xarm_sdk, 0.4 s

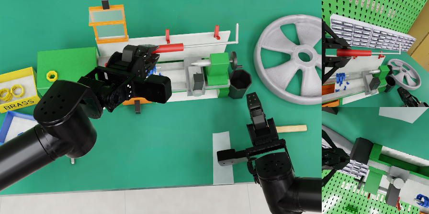R 532 -226 79, 98 12 -14, 9 33 94, 0. L 586 46 257, 69 -53 -49, -61 -6 -79, 17. Camera 139 38 1089, 35 -1 -94, -3 -100 0
right.set_servo_cartesian([531.7, -225.6, 78.6, 98.4, 17.9, 99.8])
right.set_gripper_position(0)
left.set_servo_cartesian([586.3, 46.0, 257.4, -121.9, -21.1, -114.7])
left.set_gripper_position(143)

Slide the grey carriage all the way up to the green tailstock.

left.set_servo_cartesian([645.5, 35.5, 231.3, -124.6, -15.9, -114.1])
left.set_gripper_position(0)
